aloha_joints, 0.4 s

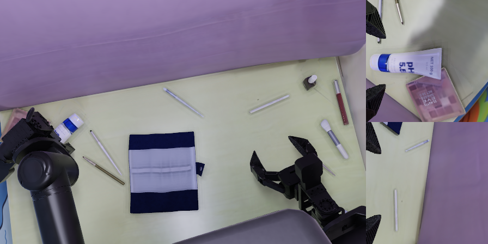R joints 48 -15 5 -118 -10 9 -2, 265 -218 125, 80 13 -59, 15 -99 -2, 95. L joints -5 7 4 -89 106 -26 77, 422 314 82, 20 -4 -98, 85 51 16, 76. Camera 177 30 1127, 18 -5 -98, -24 -97 0
[-0.091, 0.121, 0.064, -1.556, 1.842, -0.453, 1.340, 0.80, 0.842, -0.262, 0.084, -2.055, -0.166, 0.157, -0.038, 1.00]

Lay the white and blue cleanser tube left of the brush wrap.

[-0.127, 0.122, 0.061, -1.441, 1.869, -0.420, 1.257, 0.79, 0.842, -0.262, 0.084, -2.055, -0.166, 0.157, -0.038, 1.00]
